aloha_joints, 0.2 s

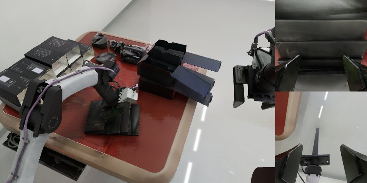R joints -11 85 111 -88 -4 -8, 273 -357 314, 47 -3 -88, -3 -100 1, 75. L joints -23 134 114 -59 23 62, 429 82 42, 0 -42 -91, -100 -3 1, 83. Camera -153 -63 772, 70 5 -71, 7 -100 0
[-0.409, 2.346, 1.997, -1.038, 0.395, 1.085, 0.95, -0.187, 1.490, 1.938, -1.532, -0.062, -0.147, 0.86]

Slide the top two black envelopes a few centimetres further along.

[-0.405, 2.351, 2.010, -1.044, 0.401, 1.090, 0.94, -0.187, 1.490, 1.938, -1.532, -0.062, -0.147, 0.86]
